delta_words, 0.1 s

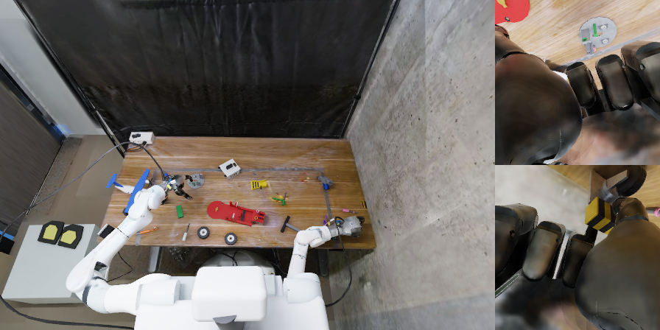R 602 1317 506, 60 78 20, -80 60 6, 31, tips -28 -141 239, -27 -182 241, -7 -144 142, 13 -146 138, 32 -150 128. L -274 1184 622, 33 94 -4, -16 10 98, 95, tips -45 118 232, -49 229 232, -12 152 144, 5 158 133, 24 162 123. Camera 1373, 2 83 55, 100 -2 0

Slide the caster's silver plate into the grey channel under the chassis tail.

R right 0 tipaway 0 close 1 L right 0 tipaway 0
